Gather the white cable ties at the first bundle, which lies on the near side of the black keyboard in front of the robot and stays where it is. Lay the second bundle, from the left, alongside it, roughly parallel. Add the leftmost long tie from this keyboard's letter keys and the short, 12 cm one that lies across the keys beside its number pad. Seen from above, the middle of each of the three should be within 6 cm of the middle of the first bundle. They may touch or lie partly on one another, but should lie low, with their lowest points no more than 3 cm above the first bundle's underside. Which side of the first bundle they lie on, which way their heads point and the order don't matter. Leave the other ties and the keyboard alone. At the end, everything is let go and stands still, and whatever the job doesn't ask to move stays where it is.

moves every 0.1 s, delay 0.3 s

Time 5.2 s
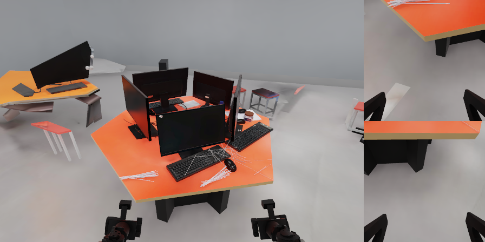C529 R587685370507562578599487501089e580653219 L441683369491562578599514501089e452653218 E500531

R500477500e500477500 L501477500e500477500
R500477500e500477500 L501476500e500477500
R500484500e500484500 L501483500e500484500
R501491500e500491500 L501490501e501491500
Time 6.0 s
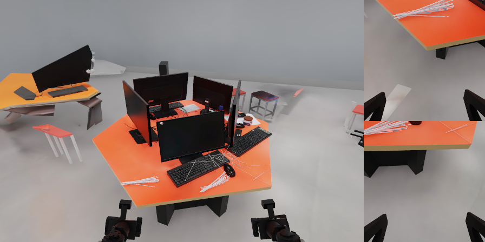C530 R586689366506562578599487503089e581657215 L439687363489562578599514503089e454657212 E500531

L501498501
L501498501
R500498500 L501498500
hold
L501498500
L501498501
L501498501
L501498501
L501498500
hold
hold
L501498501
L501498501
hold
hold
hold
hold
R500498500
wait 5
R501498500
B504498496
B509496493
B513494490
B517492489
B518492488
B518491488
B518491488
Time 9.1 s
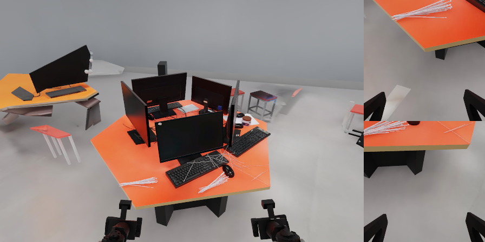C530 R586689366506562578599487503089e582657215 L440687363489562578599514502089e454657213 E500531

B518491488
B518491488
B519491488
B519491488
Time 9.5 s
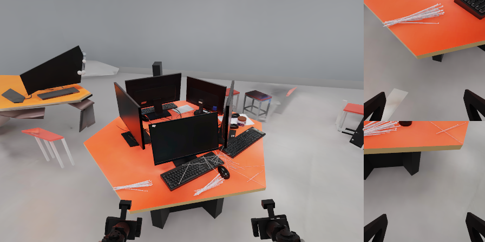C530 R588691362507562578599487502089e582659211 L442689361490562578599514501089e454659210 E500531

B519491488
B518491488
B518491488
B518491488
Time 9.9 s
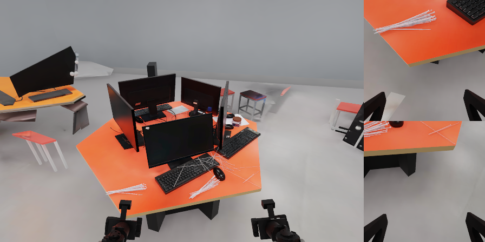C529 R583687366508562578599487500089e574656215 L437685368492562578599514499089e446656216 E500531

B518491488
B518491488
B518491488
B519491488
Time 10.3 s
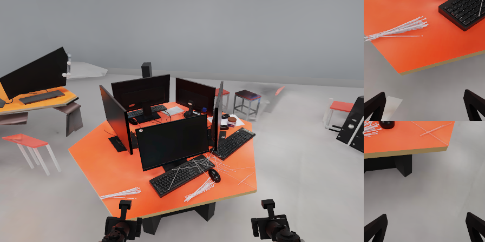C530 R585689364508562578599487501089e577657213 L439687365491562578599514500089e450657214 E500531

B519492489
B519492489
B518492488
L500498500 B518491488
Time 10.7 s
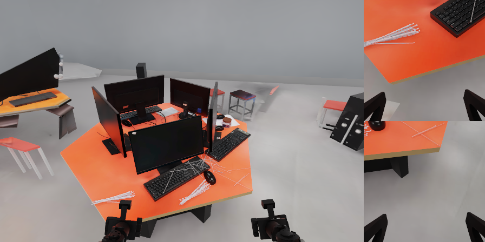C530 R584689365507562578599487501089e577657214 L438687365491562578599514501089e449657214 E500531

B518491488
B518491488
L500498500 B519491488
L500498500 B519491488
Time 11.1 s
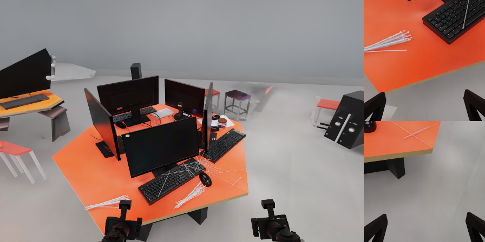C529 R586687366507562578599487501089e579655215 L440685367491562578599514500089e451655216 E500531

B519491488
B518491488
B518491489
B518491489
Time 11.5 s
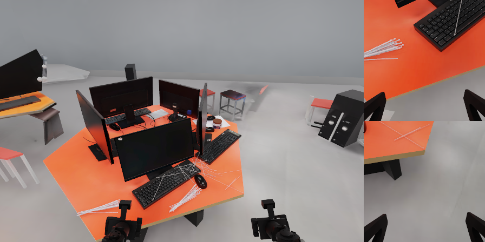C531 R588689363508562578599487501089e580658212 L441688364491562578599514500089e452658213 E500531

B518491489
B519492488
B519492488
B519492488
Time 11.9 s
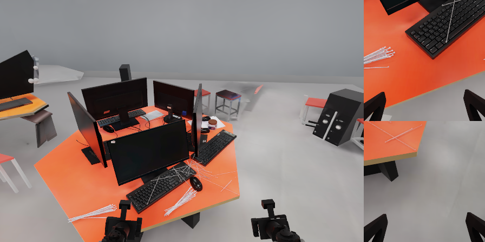C530 R588690363507562578599487501089e581658212 L442688363491562578599514501089e454658212 E500531

B519491488
B518491488
B518491488
B518491488
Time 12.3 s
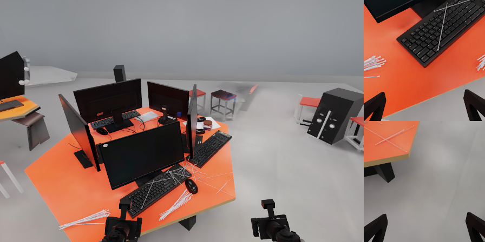C530 R584688367507562578599487502089e578656216 L438686366490562578599514501089e451656215 E500531

B518491488
B519491488
B519492488
B519492488
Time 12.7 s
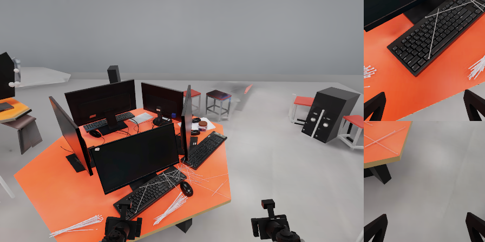C530 R585691368507562578599487501089e579659217 L439689367491562578599514501089e451659216 E500531

B519492488
B518491489
L500498500 B518491489
B518491489
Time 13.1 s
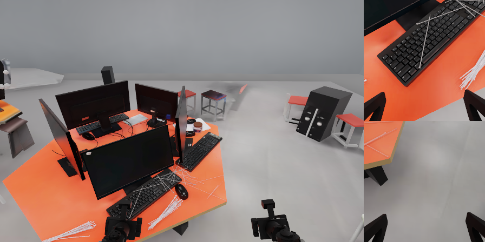C530 R586687370507562578599487501089e578656219 L440685370491562578599514500089e450655219 E500531

B519491488
B519492488
B519492488
B519492488
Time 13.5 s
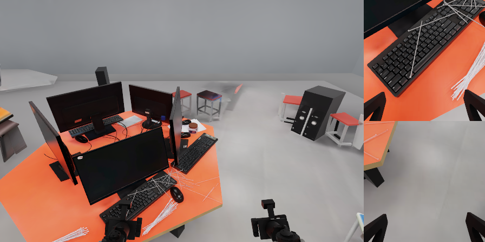C530 R583691366507562578599487501089e576659215 L437689366491562578599514501089e448659215 E500531

B518491488
B518491488
B518491488
B519491488
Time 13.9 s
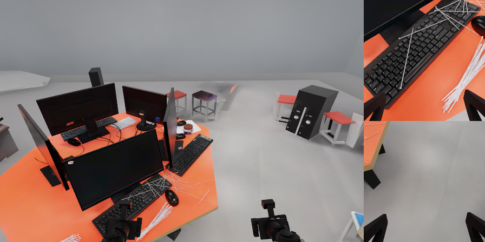C529 R587686367507562578599487501089e580655217 L441685367491562578599514501089e452655216 E500531

B519492488
B519492489
B519492489
B519492488
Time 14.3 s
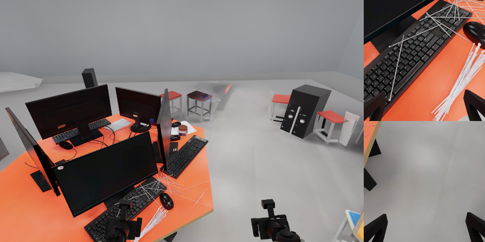C529 R587687365507562578599487501089e580656215 L441686365491562578599514501089e452656214 E500531

L500498500 B518491488
B518491488
B518491488
B519492488
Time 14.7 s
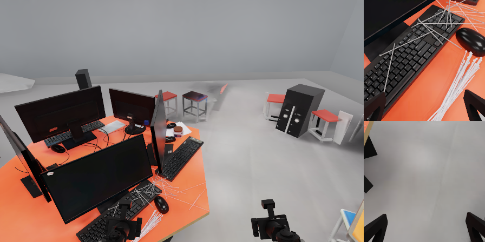C530 R586688364508562578599487501089e578656213 L440686364491562578599514500089e450656213 E500531

B519492488
L500498500 B519492488
B519492489
B519491489
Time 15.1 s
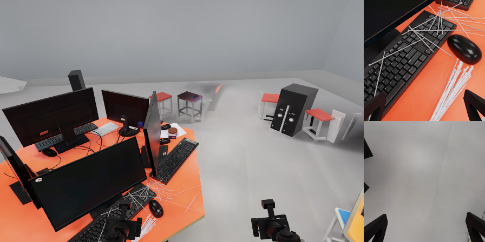C530 R587688365507562578599487501089e580657214 L441687365490562578599514501089e453657214 E500531

B519491488
B519491488
B518492488
B518492488
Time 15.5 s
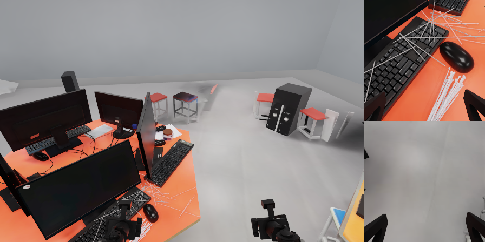C530 R585688370508562578599487501089e577657219 L439686371491562578599514500089e449657220 E500531

B518492488
B519492488
B519492488
B519492488
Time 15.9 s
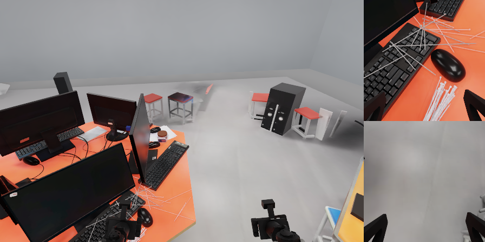C530 R587694365507562578599487501089e580663214 L441693365491562578599514501089e452663214 E500531

B519492488
B519491489
B519491489
B519491489
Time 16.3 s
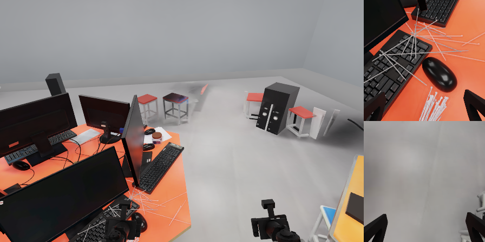C530 R586687371507562578599487502089e580656220 L440686370490562578599514501089e452656219 E500531

B519492488
B518492488
B518492488
B514494491
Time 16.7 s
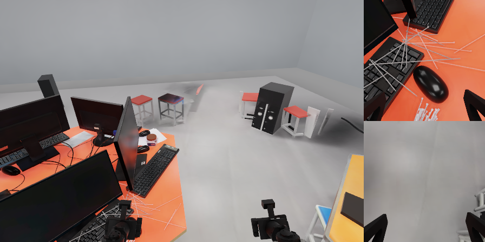C531 R586691364507562578599487502089e580660214 L440689364490562578599514501089e452660213 E500531

B510496495
B506498498
hold
hold
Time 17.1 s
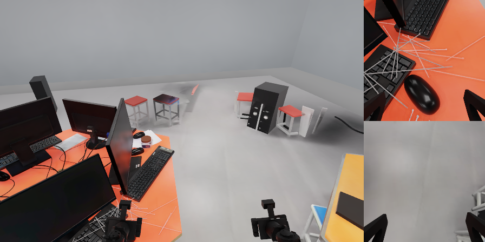C530 R586691365506562578599487502089e580660214 L440690364490562578599514502089e452660212 E500531

E793630
R500498501 E793630
E759588
E687521
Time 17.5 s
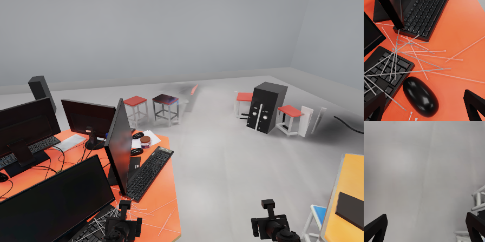C530 R586687364508562578599487501089e577656214 L439685365491562578599514500089e450655214 E506534

E615498
E543499
hold
hold
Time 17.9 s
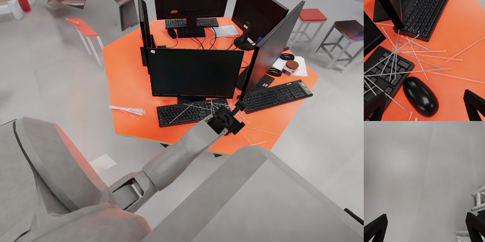C557 R658684262564562545565487425089e538652170 L563682373553562557565514425089e455652267 E551558

L492500502499500501460
L484501503498499501460
L470504504497498502460
L458508506496497504470
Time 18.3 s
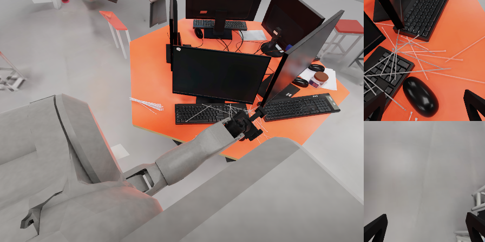C556 R661682241570562534553487416089e529651168 L585680365562562548552514416082e461650277 E558558

L444512506495497506486
L436513507494497506500
L431513508494497507500
L429514508493497507500
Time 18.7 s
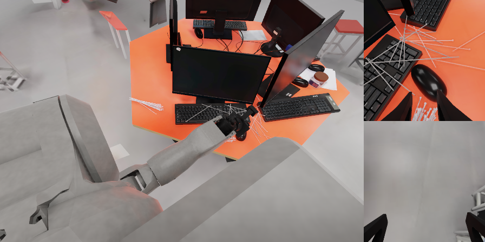C556 R661682241570562534553487416089e529651168 L573682367559566547554512417026e454650276 E558558

L430514507493497507500
L429514507493496507500
L430514506493496507500
L430513506493497506500
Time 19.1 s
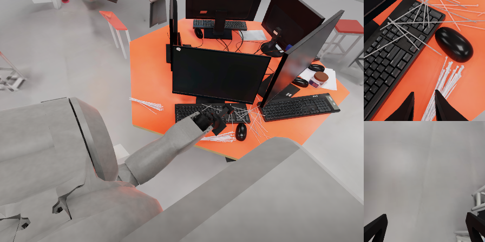C556 R661682241570562534553487416089e529651168 L547687371551574543557508418024e439647274 E558558

L435514509494497506500e459480506
L438516512494497507500e463480510
L453517516496498505500
L465518519
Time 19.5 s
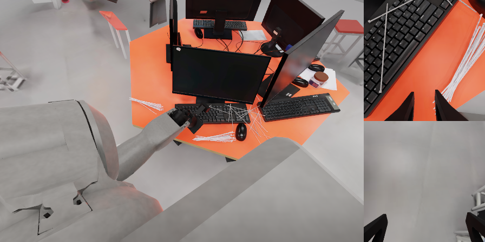C556 R661682241570562534553487416089e529651168 L524692374544581539560505421024e425643273 E558558

L481513515
L489510511e491492513
L495503507e493493510
L497499504
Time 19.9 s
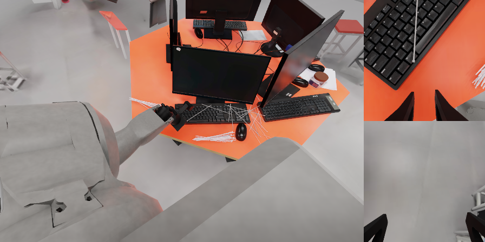C556 R661682241570562534553487416089e529651168 L503700380537586535563505423024e415637277 E558558

L498499501
L500499499
hold
hold
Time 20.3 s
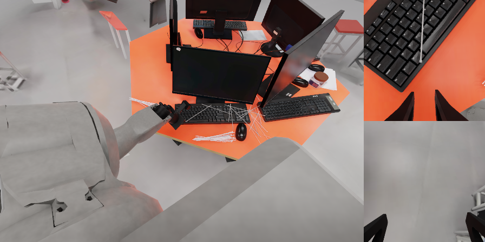C556 R661682241570562534553487416089e529651168 L501701383538586535563504422024e413636281 E558558

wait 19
L501500502
L503502503
L504502504
L505500506500501500500e499496511
L506499508e498495514
L504499508
L503499508
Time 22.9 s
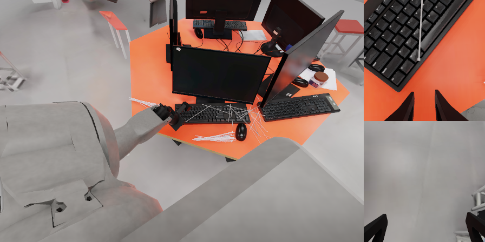C556 R661682241570562534553487416089e529651168 L501703382537586534563504422024e413636281 E558558

L505500507501501500500
L505500505
L505500506
L505499508e498494514
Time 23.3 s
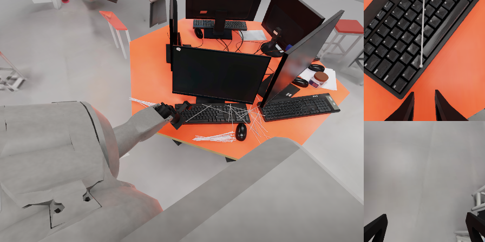C556 R661682241570562534553487416089e529651168 L503704384537586534562504422024e413635285 E558558

L504499508500501499500e497493515
L504499507
L502499509
L504500507
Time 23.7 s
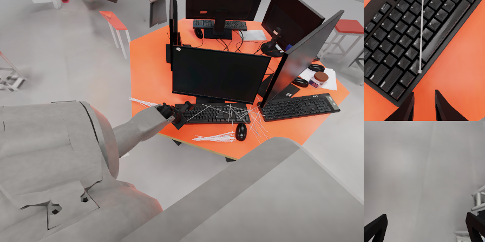C556 R661682241570562534553487416089e529651168 L505706385538586534561504421024e414635287 E558558

L505500506501501500500e500495512
L505500506e499494514
L503499507
L502498510
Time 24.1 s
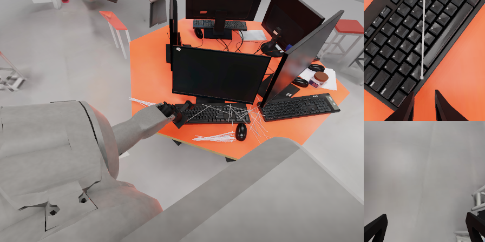C556 R661682241570562534553487416089e529651168 L506707387538586533561504421024e414635290 E558558

L505499508500501500500
L505499507
L505500506
L504502505e500494511
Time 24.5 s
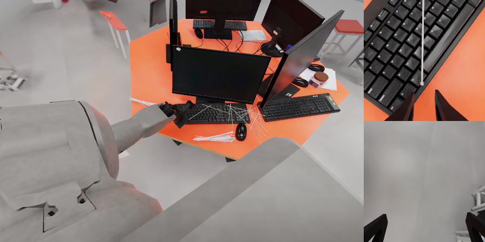C556 R661682241570562534553487416089e529651168 L507708389538586533560505420024e414634293 E558558

L503502503e498493511
L500501504
L499500507
L500502504
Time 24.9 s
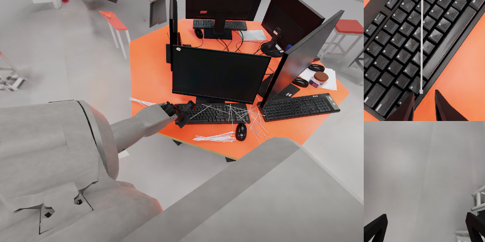C556 R661682241570562534553487416089e529651168 L509710389539586532559504419024e415634296 E558558

L501502503
L502502501e499495506
L501502501e498494507
L500500500
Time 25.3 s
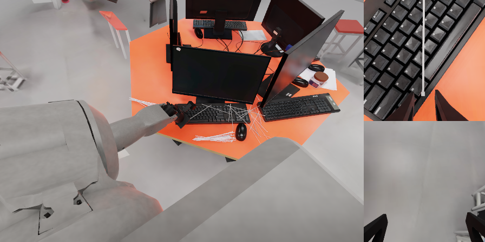C556 R661682241570562534553487416089e529651168 L508712390539586533559504420024e415633298 E558558

L500500500
L500500499
L500498499
L499498499
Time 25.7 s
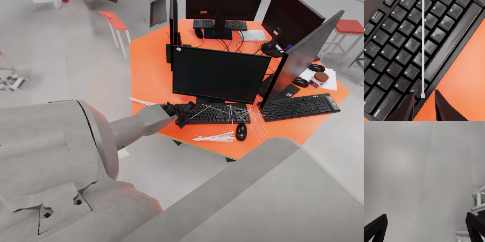C556 R661682241570562534553487416089e529651168 L509712391539586533559504419024e414632299 E558558

L500497499
L500498499
L500499499499500500495
L500500500499500500495
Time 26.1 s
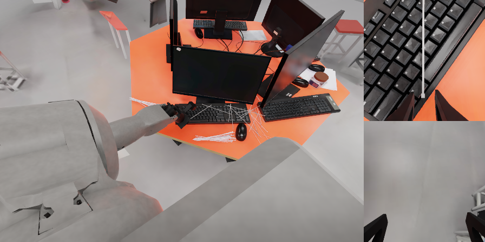C556 R661682241570562534553487416089e529651168 L509712391539586533559505419024e414632299 E558558

L501499500500500500490
L501499500500500500491
L500500500499500500492
L501500499499500500495e498495505
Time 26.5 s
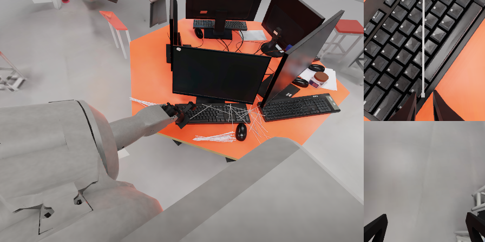C556 R661682241570562534553487416089e529651168 L508712391538586534559505420018e414632299 E558558

L501500498499500500495e498495505
L501500497
L501499498
hold
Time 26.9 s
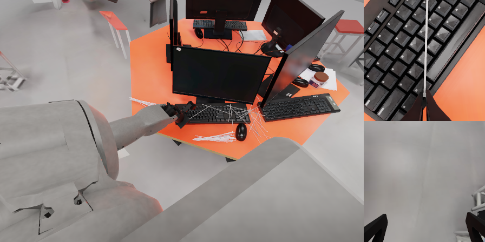C556 R661682241570562534553487416089e529651168 L508712391537586535560506420003e414632300 E558558

hold
L501499499499500499505
hold
hold
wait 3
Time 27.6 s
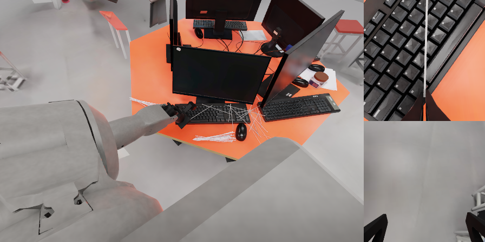C556 R661682241570562534553487416089e529651168 L509712391538586534559505420003e413631300 E558558

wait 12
L497491498500501501500
L495484497
L486479489500508501500
L477477485500515501500
L483480479499522503500e460453532
L495481476499525504500e471452541
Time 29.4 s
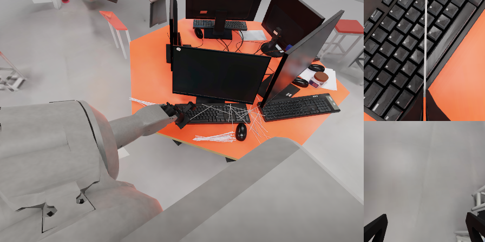C556 R661682241570562534553487416089e529651168 L508710388539586531558503418003e411629301 E558558

L522483473499528503500e492463547
L541482472499529502500e508473549
L540493483501521502500
L535499496502512500500
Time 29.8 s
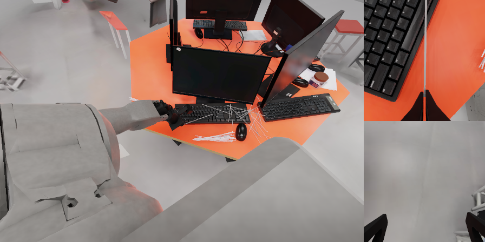C556 R661682241570562534553487416089e529651168 L504705379543589517535501406003e400617309 E558558

L523505502502504499500
L513509500
L507505500
L504500500
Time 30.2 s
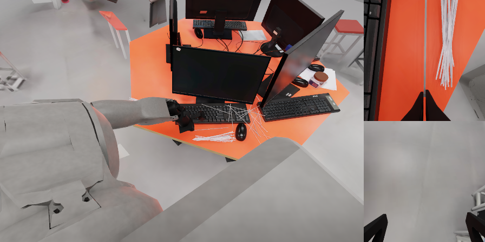C556 R661682240570562534553487416089e529651168 L518705371545589504510500401003e404613321 E558558

L502496501
L502496502
L501497502
L501497502
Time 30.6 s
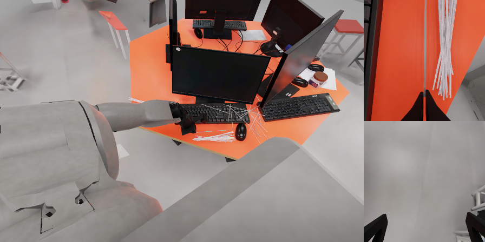C556 R661682241570562534553487416089e529651168 L519708370544590504510499401003e407615321 E558558

L502496502
L501496502
L501496502
L501497501
L502497501
L502496501
L501496502
L501497502
L501497501
L501497501
L501497501
L501497501
L501497501
L501497501
L501497501
L501497501
L501497501
L501498500
L500498500
L500498500
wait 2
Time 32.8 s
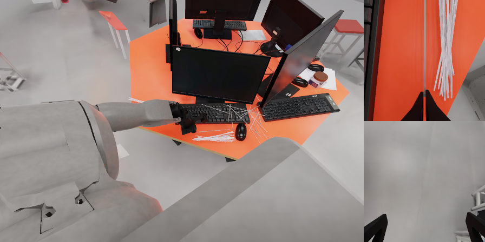C556 R661682241570562534553487416089e529651168 L520708370545589504510500400003e407615321 E558558

hold
L499502500
L500505500
L500505500
L500505500
L500506499
L500506499
L500507499
L500507500
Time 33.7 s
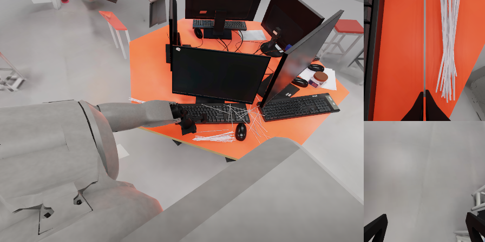C556 R661682241570562534553487416089e529651168 L520709371545589505509500400003e408616321 E558558

L500506499
L500506499
L500507499
L501506500
